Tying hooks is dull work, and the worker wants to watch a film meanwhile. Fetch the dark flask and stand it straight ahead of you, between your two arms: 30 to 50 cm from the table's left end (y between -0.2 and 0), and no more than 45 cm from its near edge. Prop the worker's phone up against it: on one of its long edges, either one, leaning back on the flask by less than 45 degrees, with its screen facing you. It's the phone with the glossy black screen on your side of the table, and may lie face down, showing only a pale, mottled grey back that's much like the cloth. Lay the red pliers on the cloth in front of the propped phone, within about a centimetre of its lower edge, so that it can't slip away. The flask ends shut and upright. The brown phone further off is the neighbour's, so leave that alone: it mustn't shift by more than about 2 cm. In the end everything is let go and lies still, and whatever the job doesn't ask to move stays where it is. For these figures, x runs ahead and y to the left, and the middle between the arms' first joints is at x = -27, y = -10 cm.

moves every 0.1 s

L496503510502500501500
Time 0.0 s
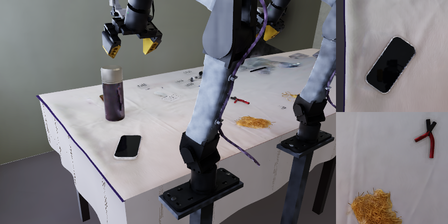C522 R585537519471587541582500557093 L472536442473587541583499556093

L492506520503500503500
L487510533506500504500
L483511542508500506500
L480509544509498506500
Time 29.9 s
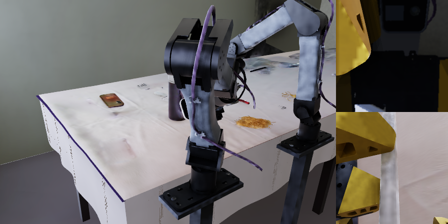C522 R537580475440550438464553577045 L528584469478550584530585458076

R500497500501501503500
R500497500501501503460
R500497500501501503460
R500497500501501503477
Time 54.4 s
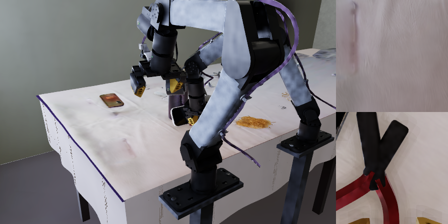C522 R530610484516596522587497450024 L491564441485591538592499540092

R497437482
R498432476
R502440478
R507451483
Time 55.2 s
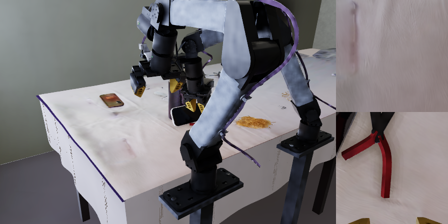C522 R527593478517596522587496451024 L491564441485591538592499540092

R503480495
R502480495500501503500
R502482495500501503500
R502488497
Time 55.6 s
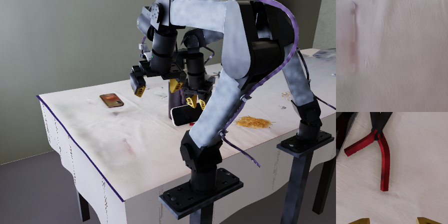C522 R528589477515596523587498450024 L491564441485591538592499540092

R502495498
hold
R499503499
R499503500
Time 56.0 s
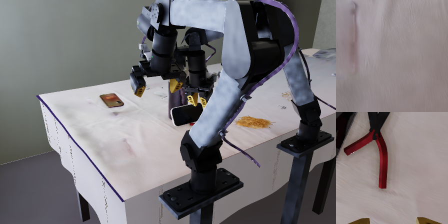C522 R528588476515596522586498450024 L491564441485591538592499540092

R499503500
R499503500
R499503500
R499502500
R499503500
R499503500
R499503501
R499502501
R499502500
R499502500
R499502500
R499502501
R499502500
R499502500
R499502500
R499502500
R499502500
R499502500
R499502500
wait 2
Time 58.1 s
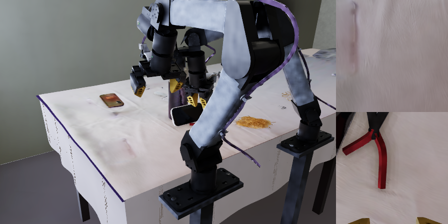C522 R528588476515596522586498450024 L491564441485591538592499540092

hold
hold
hold
hold
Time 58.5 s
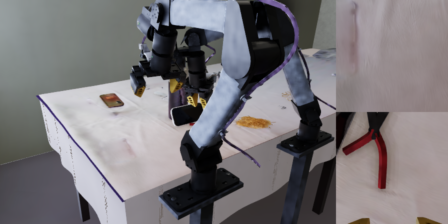C522 R528588476515596522586498450024 L491564441485591538592499540092

done
